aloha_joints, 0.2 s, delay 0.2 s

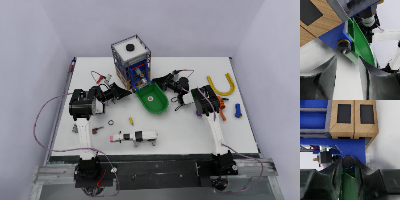R joints 17 152 85 67 -37 91, 530 -12 60, 59 81 1, 1 0 -100, 22. L joints 0 133 54 78 62 -59, 438 152 68, 49 -87 0, -44 -25 86, 40. Camera -169 60 981, 52 -3 -86, -3 -100 2
[0.000, 2.326, 0.949, 1.360, 1.075, -1.025, 0.43, 0.295, 2.647, 1.479, 1.163, -0.643, 1.581, 0.23]

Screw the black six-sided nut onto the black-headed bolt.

[0.006, 2.412, 1.001, 1.397, 1.080, -1.366, 0.43, 0.295, 2.647, 1.479, 1.163, -0.643, 1.581, 0.00]
